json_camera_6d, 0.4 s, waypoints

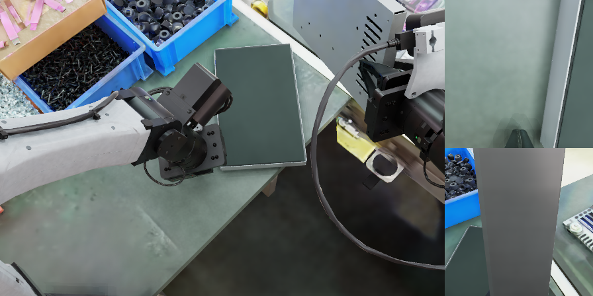R 183 -97 520, -30 -64 71, 95 -27 15, 16. L -24 26 726, 29 24 93, 94 -24 -23, 0. Camera 697, -6 -38 -92
{"right": {"position": [0.183, -0.097, 0.520], "rotation": [-0.094, -0.723, -0.684, 0.951, -0.269, 0.153], "gripper": 0.016}, "left": {"position": [-0.024, 0.026, 0.726], "rotation": [-0.163, -0.942, 0.294, 0.944, -0.235, -0.230], "gripper": 0.000}}

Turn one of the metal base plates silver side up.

{"right": {"position": [0.183, -0.097, 0.520], "rotation": [-0.094, -0.723, -0.685, 0.951, -0.269, 0.153], "gripper": 0.000}, "left": {"position": [0.041, 0.031, 0.723], "rotation": [-0.257, -0.923, 0.286, 0.925, -0.320, -0.205], "gripper": 0.000}}
